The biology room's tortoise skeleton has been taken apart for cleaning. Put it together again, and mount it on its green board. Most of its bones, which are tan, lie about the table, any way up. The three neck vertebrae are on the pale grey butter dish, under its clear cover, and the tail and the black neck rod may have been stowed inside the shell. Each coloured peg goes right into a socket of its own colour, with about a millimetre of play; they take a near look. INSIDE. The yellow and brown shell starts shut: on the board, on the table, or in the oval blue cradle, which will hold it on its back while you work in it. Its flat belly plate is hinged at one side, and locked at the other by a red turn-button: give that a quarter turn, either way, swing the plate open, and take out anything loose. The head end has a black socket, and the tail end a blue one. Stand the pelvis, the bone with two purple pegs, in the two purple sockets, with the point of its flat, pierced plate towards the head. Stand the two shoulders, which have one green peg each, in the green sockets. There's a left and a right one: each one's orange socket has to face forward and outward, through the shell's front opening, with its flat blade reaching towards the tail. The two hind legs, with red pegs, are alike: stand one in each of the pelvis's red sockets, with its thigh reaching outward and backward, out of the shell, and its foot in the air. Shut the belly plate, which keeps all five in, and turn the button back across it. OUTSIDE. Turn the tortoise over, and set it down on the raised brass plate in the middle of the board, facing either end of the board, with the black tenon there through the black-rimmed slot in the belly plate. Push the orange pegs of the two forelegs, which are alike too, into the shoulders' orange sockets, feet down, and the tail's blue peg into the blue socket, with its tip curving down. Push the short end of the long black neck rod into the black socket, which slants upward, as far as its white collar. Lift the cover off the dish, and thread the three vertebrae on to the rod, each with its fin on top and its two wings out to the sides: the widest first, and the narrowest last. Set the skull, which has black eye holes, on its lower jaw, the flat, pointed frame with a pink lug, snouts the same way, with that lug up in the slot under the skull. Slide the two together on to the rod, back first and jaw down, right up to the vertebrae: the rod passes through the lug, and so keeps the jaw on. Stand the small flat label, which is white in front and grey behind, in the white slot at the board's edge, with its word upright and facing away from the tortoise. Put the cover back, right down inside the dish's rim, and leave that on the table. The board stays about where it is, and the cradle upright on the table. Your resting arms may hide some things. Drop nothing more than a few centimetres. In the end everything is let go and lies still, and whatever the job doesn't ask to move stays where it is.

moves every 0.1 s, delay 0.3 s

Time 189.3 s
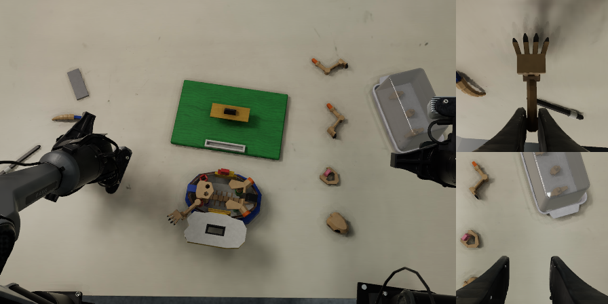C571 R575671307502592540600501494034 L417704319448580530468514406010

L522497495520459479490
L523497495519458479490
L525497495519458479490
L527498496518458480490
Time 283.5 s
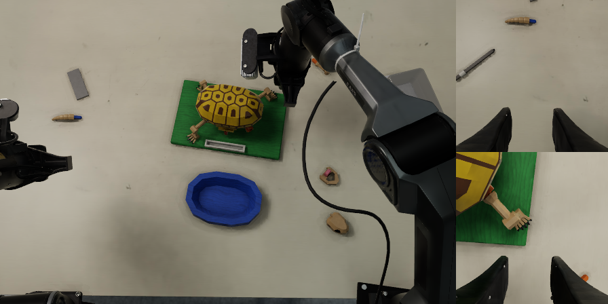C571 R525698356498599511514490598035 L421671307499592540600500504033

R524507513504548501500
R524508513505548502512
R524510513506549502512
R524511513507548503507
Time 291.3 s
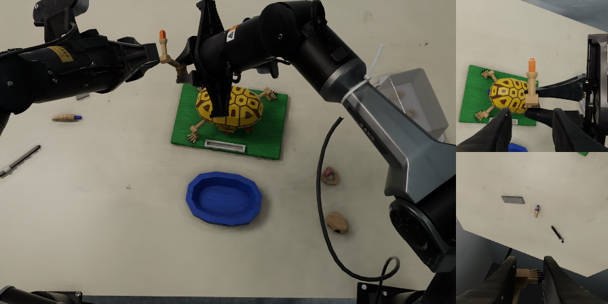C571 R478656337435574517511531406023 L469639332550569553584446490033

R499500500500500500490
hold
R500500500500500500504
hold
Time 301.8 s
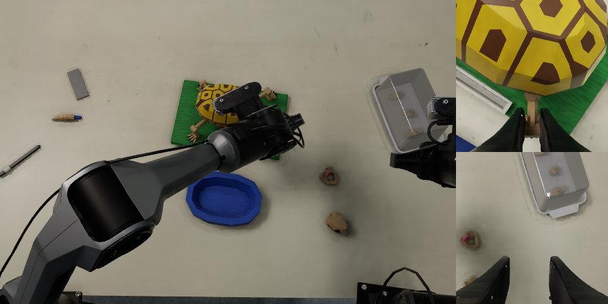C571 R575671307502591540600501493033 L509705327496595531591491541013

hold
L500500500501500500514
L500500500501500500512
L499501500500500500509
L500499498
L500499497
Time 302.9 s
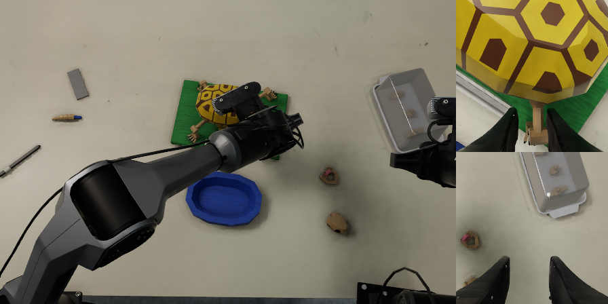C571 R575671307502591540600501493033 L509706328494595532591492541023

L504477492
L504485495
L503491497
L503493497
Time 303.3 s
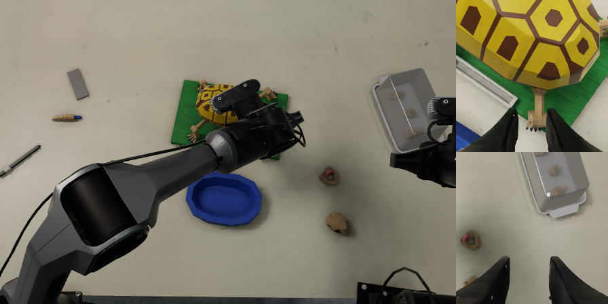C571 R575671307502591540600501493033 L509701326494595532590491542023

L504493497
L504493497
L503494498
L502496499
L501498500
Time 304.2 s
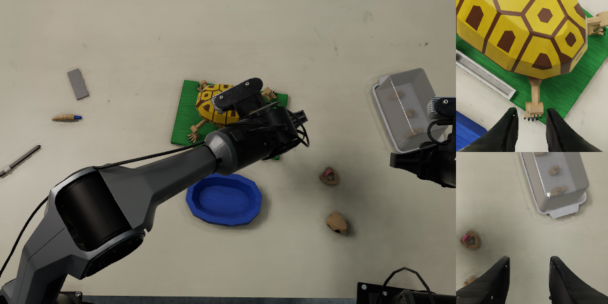C571 R575671307502591540600501493033 L509698325495595532591491541023

L496494501499502500500
L491487503499504501500
L477471507500510502512
L465458511500514503512
L449454515499520506507
L439456517498524508500
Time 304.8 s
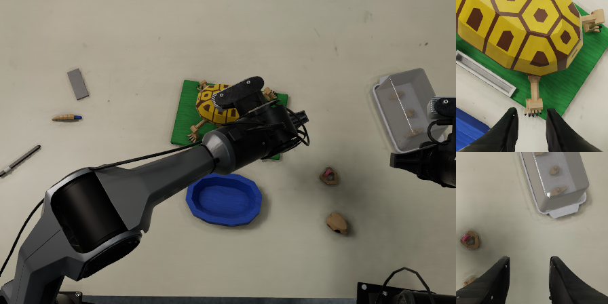C571 R575671307502591540600501493033 L509695325497595532592491537026

L432475520496531512500
L429492524494536515500
L429512527491539517500
L431525528489541517500
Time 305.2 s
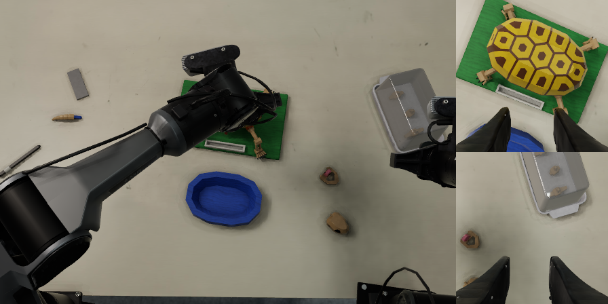C571 R575671307502591540600501493033 L497680329500595532598494520035

L431531526488541514500
L430535523487541512500
L430537519487542510500
L430536516488542507500
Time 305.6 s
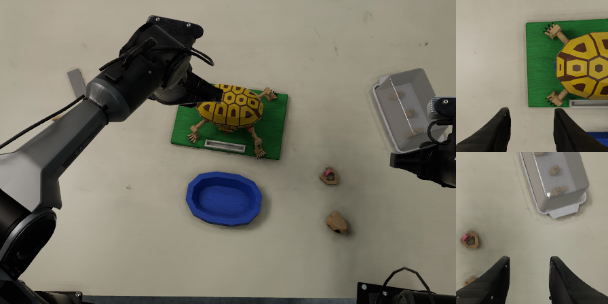C571 R575671307502591540600501493033 L471679339496597524596511473035

L430535512490542504500
L430535508490542502500
L430534503491542500500
L431534499492541499500
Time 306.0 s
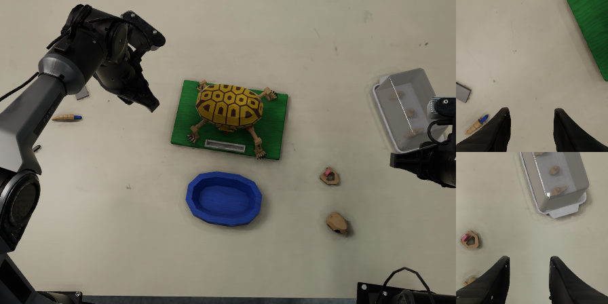C571 R575671307502591540600501493033 L451687344494599513576513436035

L439531495494537498500
L447528492496532497500
L462522493497523497500
L474518494498516497500
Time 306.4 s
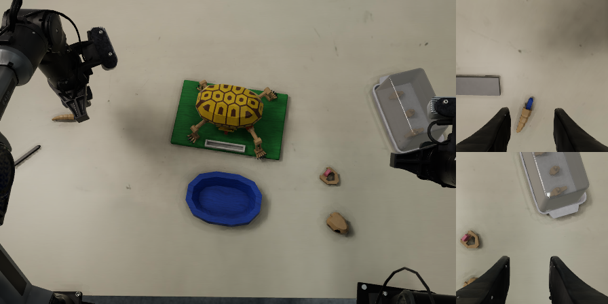C571 R575671307502591540600501493033 L425696345499600504533504406035

L487513496498508498500
L494511497499503499500
L497510498
L498509498
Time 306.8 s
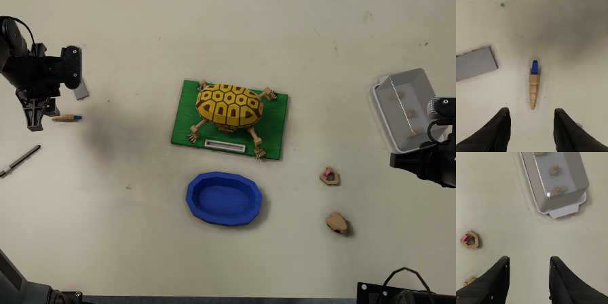C571 R575671307502591540600501493033 L413701344502600501507501400035

L498509498
L499509498
L499507499
L499505499
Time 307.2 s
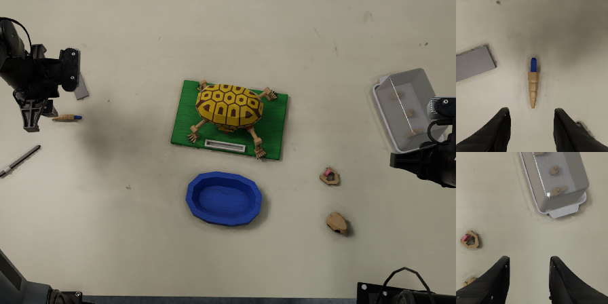C571 R575671307502591540600501493033 L412701344503600501505501400035

L499502500
hold
hold
hold
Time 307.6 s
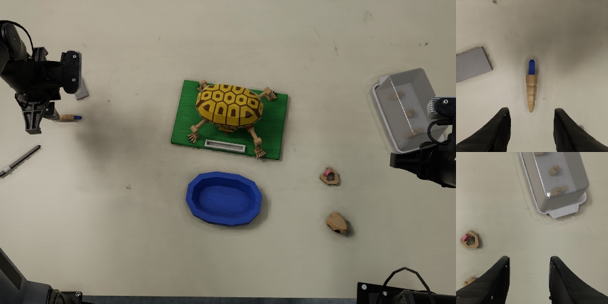C571 R575671307502591540600501493033 L412703343503600500506500400035

L500507500
L500515500
L500525501
L500531501
L501529501
L501525501
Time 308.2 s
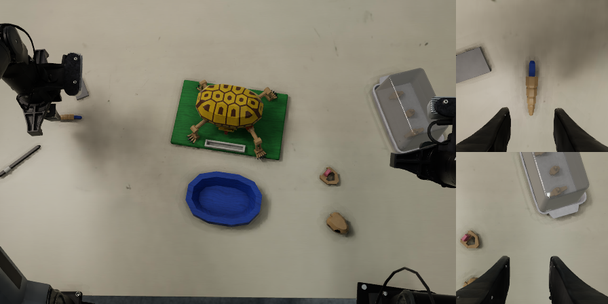C571 R575671307502591540600501493033 L412706343503600500506500400035

L501514501
L501506501
hold
hold
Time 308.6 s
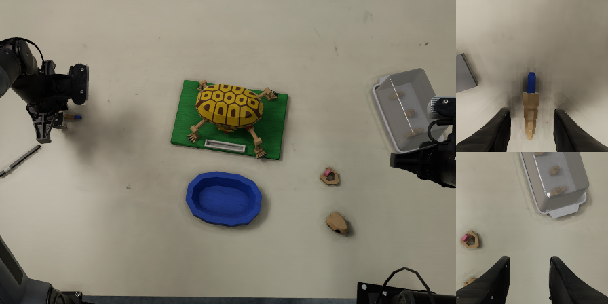C571 R575671307502591540600501493033 L412715343503600500507500400035

L501500500500501500472
L501500500500501500472
L501500500500501500484
hold
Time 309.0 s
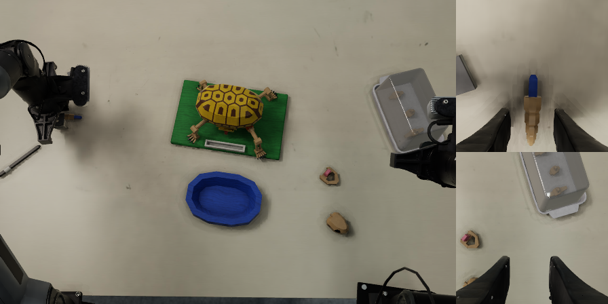C571 R575671307502591540600501493033 L412716343503600500507500400029

hold
hold
hold
hold
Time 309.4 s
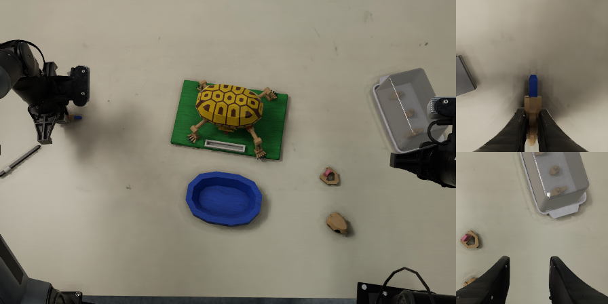C571 R575671307502591540600501493033 L412716343503600500506500400010

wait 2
R500504501498497497504 L500491500
R499508503496493493500 L501482500
R496515510493485483500 L518478505500502497500
R494521516491479475500 L535474511501504495500
R488520524493474470512 L559478515501507491500
R483516531496471468512 L575483516501509489500
R473510535502469468506 L583487512500510487500
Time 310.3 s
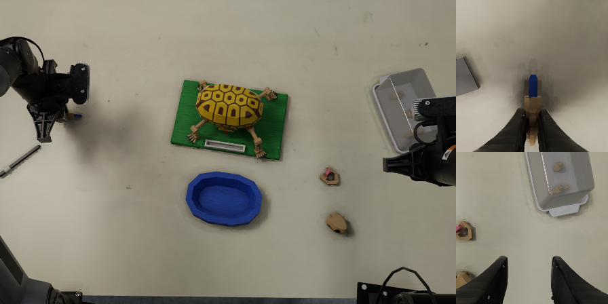C571 R573675307508593535599490506036 L414714344504600500505500400010

R465507538505467470500 L585491508499510486500
R453505537509465472500 L584492501497511487500
R444504535510464474500 L582491497497511487500
R433504528512463478512 L571491494497510489500
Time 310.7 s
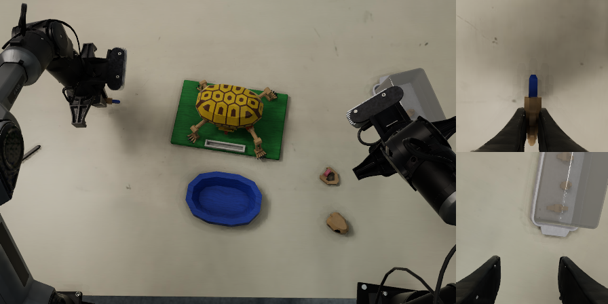C571 R567683316530589534581458541048 L437709349516599501496502400010

R427503523513463481512 L559491492497508491500
R423504514513464485507 L542493493498505494500
R422504508513465487500 L530495494498503496500
R422505499513467489500 L517496496
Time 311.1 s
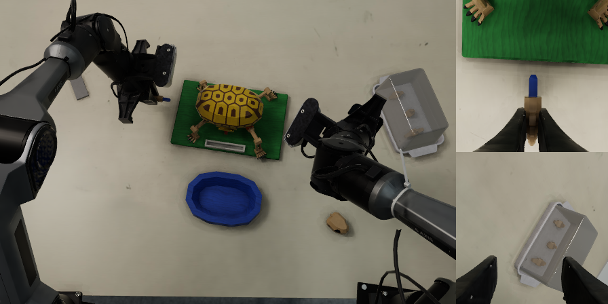C571 R549686325535576555541435563056 L461708349529596497485501401010

R422505492512467491500 L509496498
R424506484511468493500 L505496498
R426507479510469495500 L504496498
R435507476509473497500 L504497498
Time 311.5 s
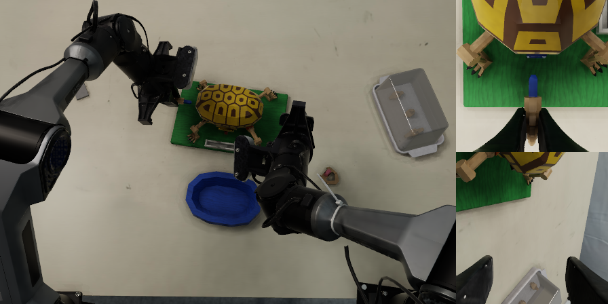C571 R524690327518564575502424564060 L470707348533594495481501402010

R444506476508477498500 L504497498
R460502482506484500500 L503497499
R472500488504489501500 L502498499
R485496495503495502500
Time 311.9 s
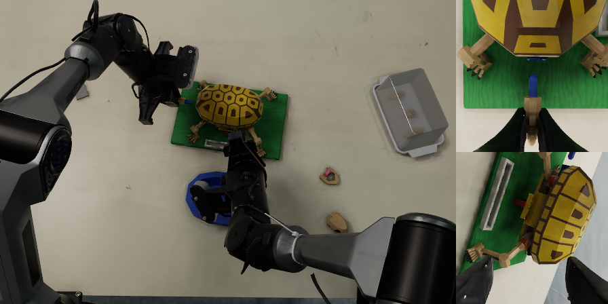C571 R501695319495556583474419553060 L470707348533594495481501402010

R492495500502499502500
R496494502
R497494502
R498494502
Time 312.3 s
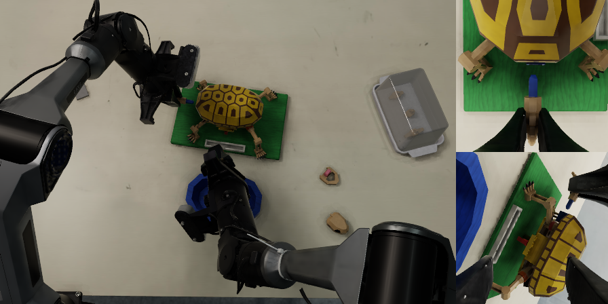C571 R493697315485554583466419547060 L471706348533594494481500402010

R498494502
R499495502
R500496502
R501497501
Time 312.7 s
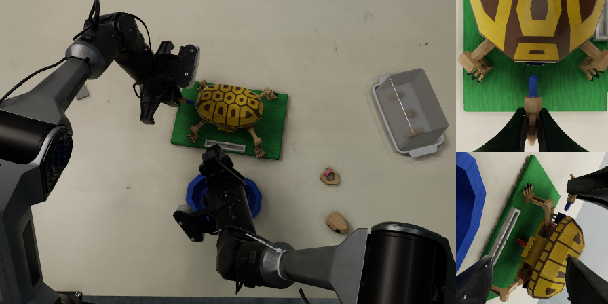C571 R492696315484554583466418547060 L471706348533594494481500402010

R501498501
hold
hold
hold
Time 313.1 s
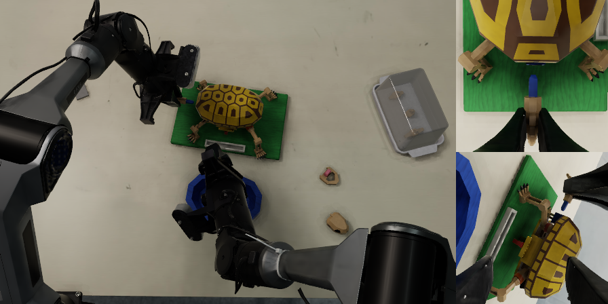C571 R492696315484553583467418546060 L471706348533594494481500402010

L503501499
L506501497500499499500
L505501497
L503501499
L501500501
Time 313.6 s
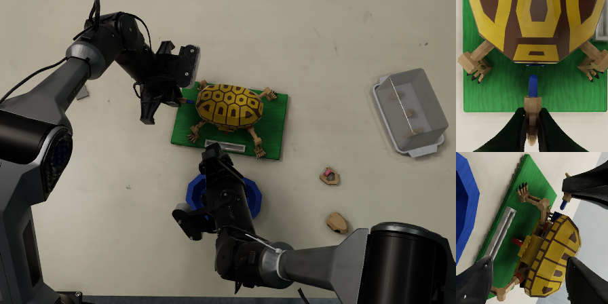C571 R492695315484553584467417546060 L472706347533594494481500402010

L501500502
L502500502
L503500502
L504500501
L505500501
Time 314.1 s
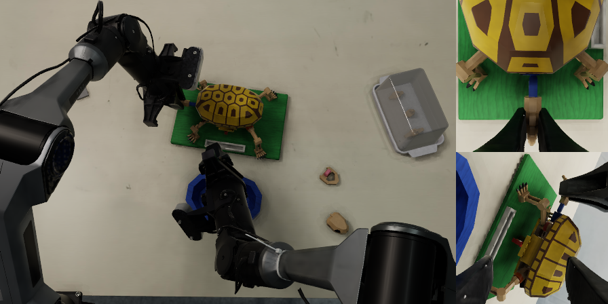C571 R492695315484553584467417546060 L473706346534594493481499402010

L508500501
L510500501
L511500501
L512500500
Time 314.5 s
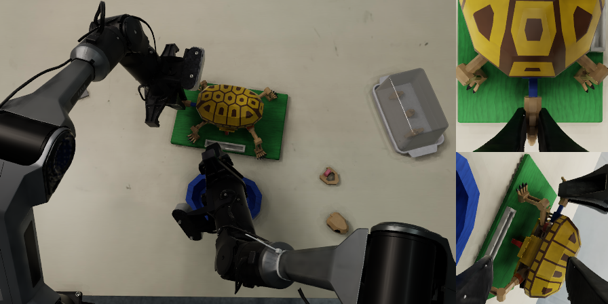C571 R492695315484553584467417546060 L474706346534594493482499402010

L509500501
L504500503
L502500503
L502501503
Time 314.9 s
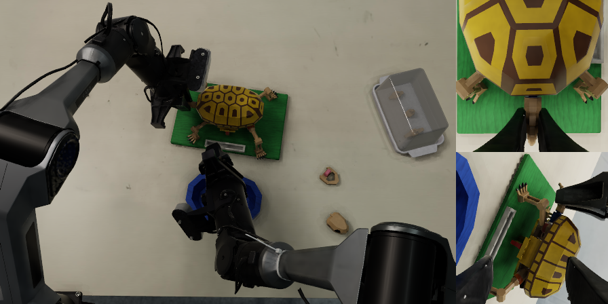C571 R492695315484553584467417546060 L476706345534594493482499402010

L502501503
L501500503
L501500502
L501500502
L501500502
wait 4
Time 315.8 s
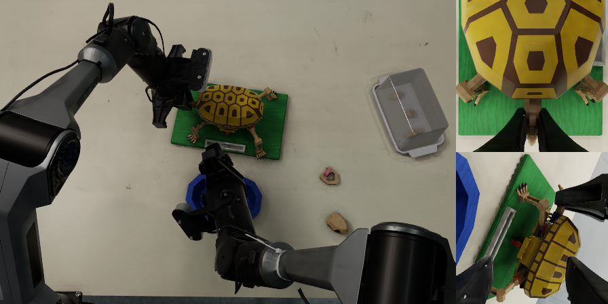C571 R492695315484553584467417546060 L477706346534594493482499402010

L501500500500500499511
L501500500500500499511
L500500500500500500508
L498500500
L497500500
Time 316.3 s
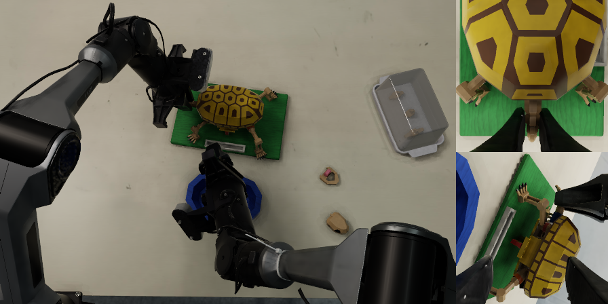C571 R492695315484553584467417546060 L477706346534594494482500402016

L497501500
L493492501
L489482501
L489476502
L487472501
L490478499
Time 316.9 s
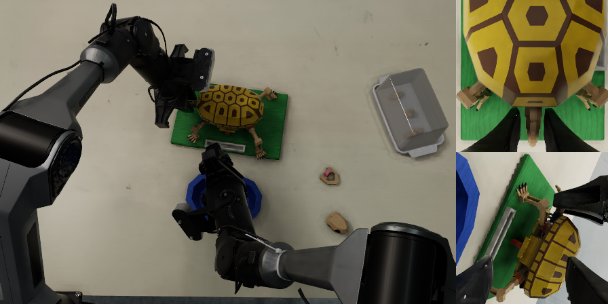C571 R492695315484553584467417546060 L478706346534594494482500402020

L493486498
L495492497
L496494498
L496494498
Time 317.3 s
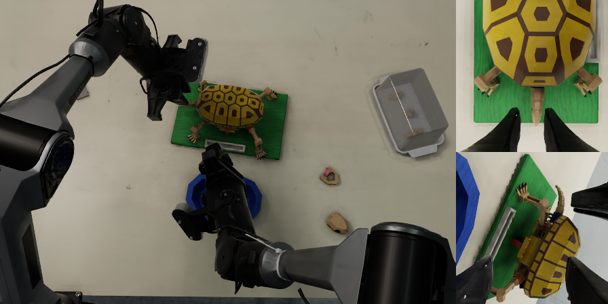C571 R492695315484553584467417546060 L476700347535594494482501402020

L496494498
L497495499
L498497499
hold
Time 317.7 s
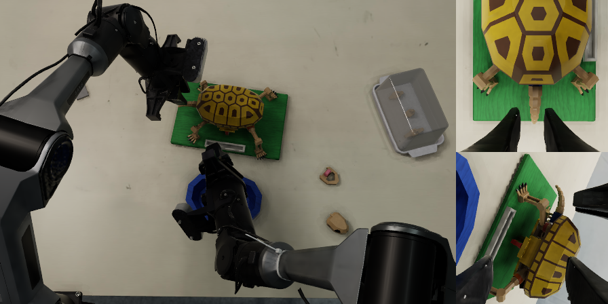C571 R492695315484553584467417546060 L475699346534594494482500402020

hold
hold
hold
hold
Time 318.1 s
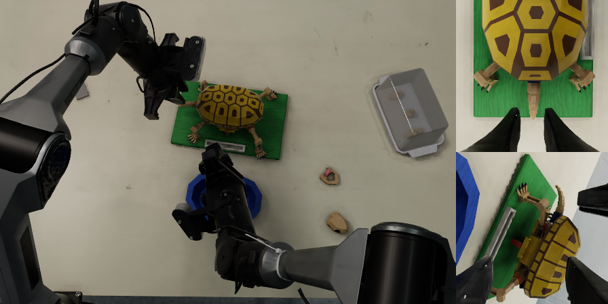C571 R492695315484553584467417546060 L475698346534594494482500402020

R506498504500503501500 L492502501499498501500
R512496508499505501500 L483502502499495502500
R529492517497513502500 L461504504499489505500
R546490526495521503500 L443506504499484507500
R562489529493527504500 L429508503499480509513
R570488528492530506500 L422508501499478510513
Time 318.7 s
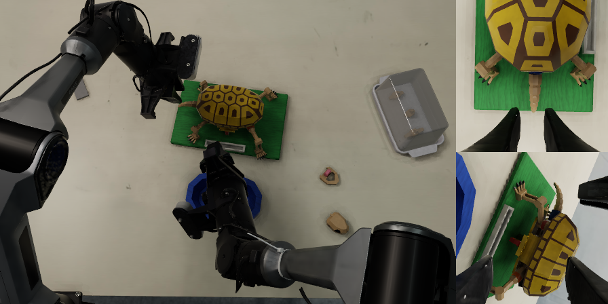C571 R492695316485553584469417546060 L473698347534594494484500401020

R576489522491532507500 L420508496499478510507
R578490517490533508500 L420508492499478510500
R580491508489534510500 L422507485499478510500
R580492502488535512500 L423507480499477510500
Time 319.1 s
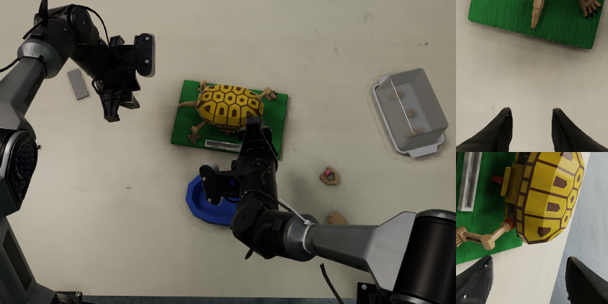C571 R512690326507558581492419558060 L449699346525597497507495400032

R579493492488536515500 L425507474499477510500
R577494485488536517500 L427507470498477510500
R570495477488536521500 L430507463498478510500
R564495472489536524500 L432507459498478510500
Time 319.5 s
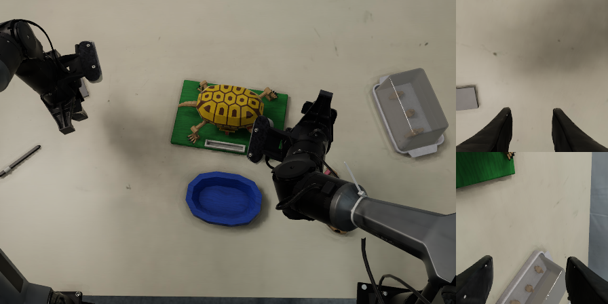C571 R538685329528568567527427563060 L423701340514599499532494406032

R552494468492535527500 L441506458498480509500
R543492466494534529500 L449506459498481508500
R531489467498532532500 L465505470499487506500
R523486469502530533500 L477504479499491505500
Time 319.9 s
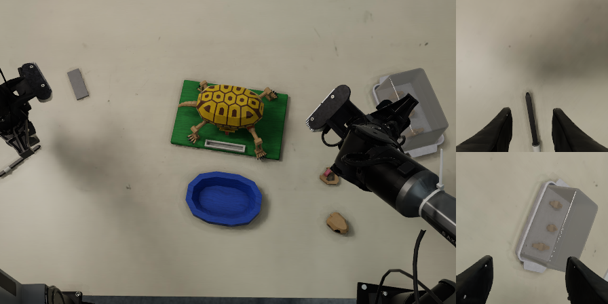C571 R562682322534582545568445549060 L400702327504600497556495417032

R513482474506526532500 L488503490500496503500
R507479480509523530500 L494502497
R502482488509516523500 L498502501
R499486494508511516500 L498502502
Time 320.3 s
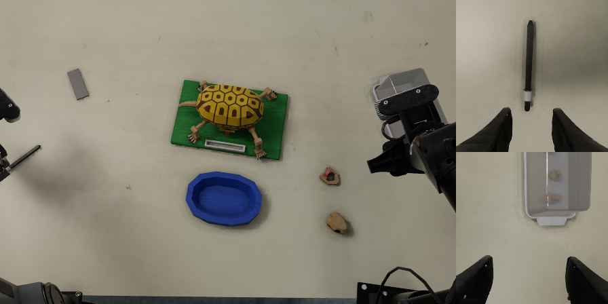C571 R574677311519593533595475516060 L389703317499600495569497427032

R498493499505505508500 L499503502
R499497502503501504500 L499502502
R500499503 L499502501
R500499503
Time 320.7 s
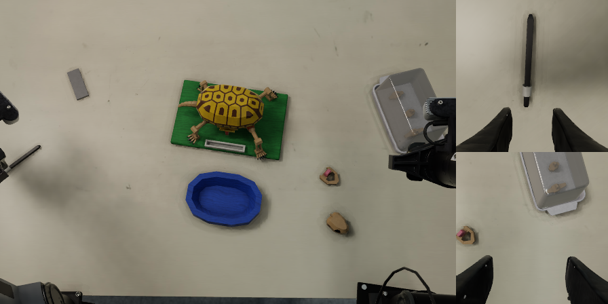C571 R575672306503592538600499494060 L388703316498600494569497428032

R499499503
R499499503
R500499503
R500499502
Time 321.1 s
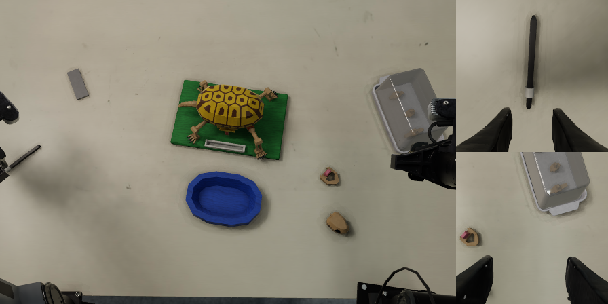C571 R575672306502592539600501493060 L388703316498600495569498428032

R500499502
R500500502
hold
hold
